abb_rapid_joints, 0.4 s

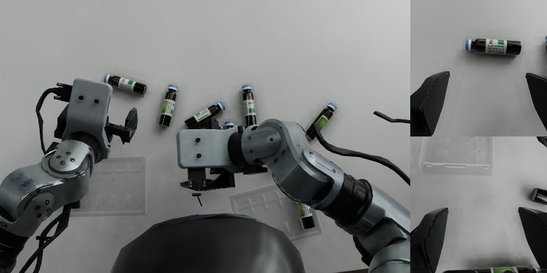R joints -37 -25 38 -23 -3 50 57, 205 33 42, 1 72 -69, 100 -3 -1, 64. L joints -26 59 -22 -26 -76 47 32, 297 145 46, 68 -20 -71, -32 -95 -4, 73. Camera 118 11 723, 18 -1 -98, -8 -100 0
T_ROB_R: MoveAbsJ [-36.9,-25.1,37.8,-23.3,-3.3,49.9,57.4], vmax, fine, tool0;
T_ROB_R: g_MoveTo 64.0;
T_ROB_L: MoveAbsJ [-25.8,58.8,-21.8,-26.0,-76.4,47.0,32.5], vmax, fine, tool0;
T_ROB_L: g_MoveTo 72.5;

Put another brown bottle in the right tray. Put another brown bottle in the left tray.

T_ROB_R: MoveAbsJ [-36.8,-29.7,33.9,-21.9,-1.4,44.4,60.9], vmax, fine, tool0;
T_ROB_R: g_MoveTo 80.4;
T_ROB_L: MoveAbsJ [-31.7,56.6,-23.5,-21.3,-76.6,49.3,31.0], vmax, fine, tool0;
T_ROB_L: g_MoveTo 79.9;
